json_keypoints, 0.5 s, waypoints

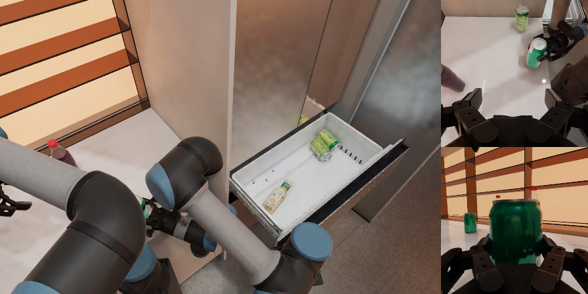R 217 279 373, 43 89 13, 90 -44 -1, 61. L 168 527 609, 33 -53 -79, -85 -53 0, 85. Camera -296 42 1312, 63 -7 -78, -11 -99 0
{"right": {"points": [165.0, 172.0, 357.9, 180.6, 296.8, 373.3, 253.7, 261.2, 372.9]}, "left": {"points": [128.6, 589.8, 703.4, 123.2, 498.9, 609.2, 212.2, 554.3, 609.0]}}

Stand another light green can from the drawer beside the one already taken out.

{"right": {"points": [138.4, 111.8, 430.9, 155.8, 241.5, 436.3, 245.1, 187.6, 424.2]}, "left": {"points": [128.7, 589.9, 703.6, 123.2, 499.0, 609.5, 212.3, 554.4, 609.3]}}
